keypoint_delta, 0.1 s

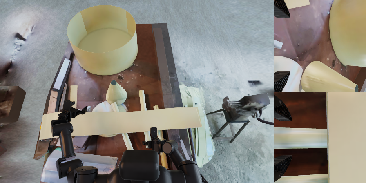R 107 1397 259, -17 94 29, 98 14 12, 74. L -460 1241 535, 27 59 76, 94 2 -34, 105. Camera 1440, 1 88 47, 100 -1 0

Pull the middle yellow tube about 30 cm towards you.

R498507504504501500495500499
